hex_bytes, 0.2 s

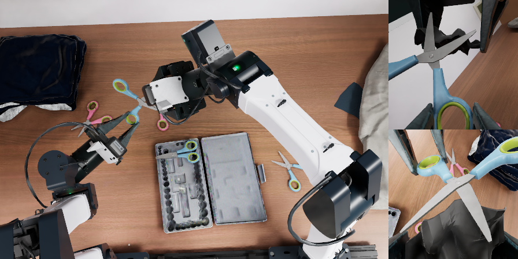R -74 642 322, -71 69 9, -32 -44 84, 68. L -148 678 280, 72 -5 69, 61 53 -59, 30. Camera 896, 0 93 36, 100 0 0

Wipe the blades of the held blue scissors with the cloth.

7DA82873F8077EA808B2380080180A800800800FFF
